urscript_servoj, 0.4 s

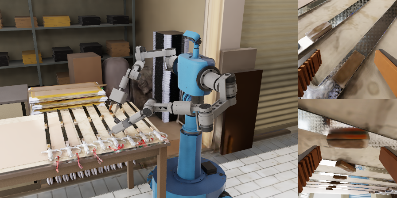R joints -8 68 -82 -118 -63 45, 541 -181 34, 47 18 -86, -36 93 0, 59. L joints 10 62 -67 -97 30 20, 619 162 42, 54 -59 -60, -77 -64 -5, 55. Camera 950 1673 806, -32 -88 -34, -94 35 0
servoj([-0.1406, 1.1845, -1.4339, -2.0610, -1.0986, 0.7833]) # right
rq_move(32) # right
servoj([0.1678, 1.0855, -1.1672, -1.6892, 0.5301, 0.3452]) # left
rq_move(48) # left

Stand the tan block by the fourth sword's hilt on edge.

servoj([-0.1470, 1.1890, -1.4265, -2.0667, -1.0957, 0.7824]) # right
rq_move(38) # right
servoj([0.1737, 1.0881, -1.1617, -1.6914, 0.5263, 0.3521]) # left
rq_move(85) # left
